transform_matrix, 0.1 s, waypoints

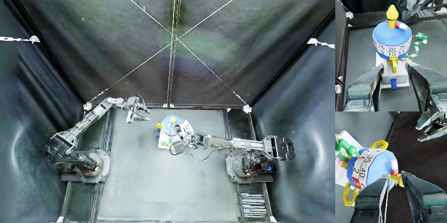R 142 -20 323, 50 64 -59, 45 39 80, 16. L 218 121 308, -16 -90 -39, -99 16 3, 33. Camera -230 48 1236, 46 -3 -89, 0 -100 3
right matrix: -0.741 0.452 0.497 0.142 0.665 0.390 0.637 -0.020 0.094 0.802 -0.590 0.323; gripper: 0.016
left matrix: -0.038 -0.987 -0.159 0.218 -0.394 0.161 -0.905 0.121 0.918 0.028 -0.395 0.308; gripper: 0.033

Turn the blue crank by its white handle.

right matrix: -0.741 0.443 0.505 0.139 0.666 0.383 0.640 -0.019 0.090 0.810 -0.579 0.325
left matrix: -0.043 -0.986 -0.159 0.218 -0.395 0.163 -0.904 0.120 0.918 0.024 -0.397 0.307
